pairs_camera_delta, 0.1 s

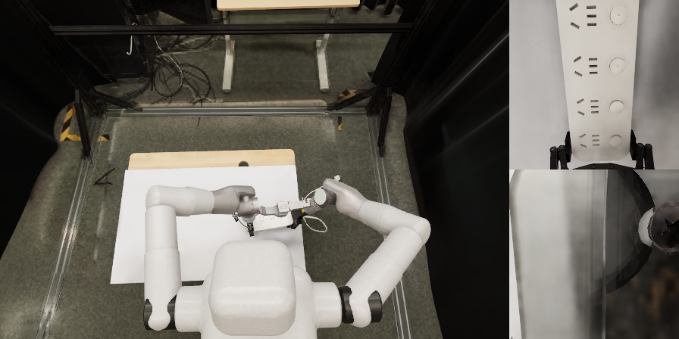R 147 208 1346, -50 42 76, -17 -91 39, 67. L -20 236 1336, 2 40 92, 17 90 -40, 67. Camera 1368, 0 -39 -92

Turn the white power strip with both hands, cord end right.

R: position x=+4 y=+4 z=-2 rotation rx=-0.1 ry=+1.7 rz=+4.1 grip=-3 | L: position x=-3 y=-6 z=+3 rotation rx=+0.4 ry=+1.0 rz=+3.9 grip=-3
